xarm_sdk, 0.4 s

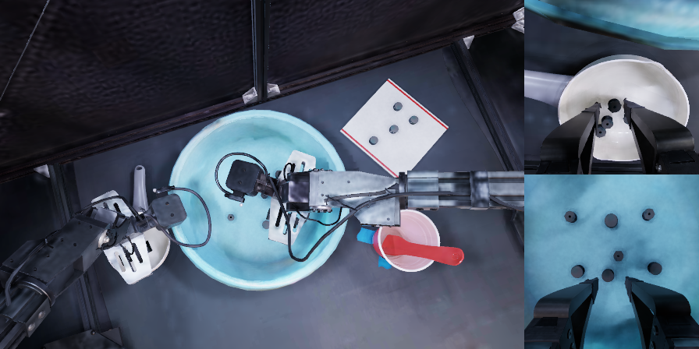R 213 40 35, 13 20 -97, 82 -57 -1, 30. L 229 308 19, 0 0 -100, -99 -17 0, 23. Camera 132 98 751, 19 -6 -98, -31 -95 0
right.set_servo_cartesian([212.6, 39.9, 35.3, -179.6, -14.0, 54.8])
right.set_gripper_position(416)
left.set_servo_cartesian([229.2, 308.1, 18.8, -179.8, -0.3, -80.4])
left.set_gripper_position(318)

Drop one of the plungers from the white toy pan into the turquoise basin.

right.set_servo_cartesian([212.8, 35.5, 48.4, -179.7, -13.4, 54.7])
right.set_gripper_position(425)
left.set_servo_cartesian([227.2, 307.8, 17.8, -180.1, 0.1, -80.7])
left.set_gripper_position(283)
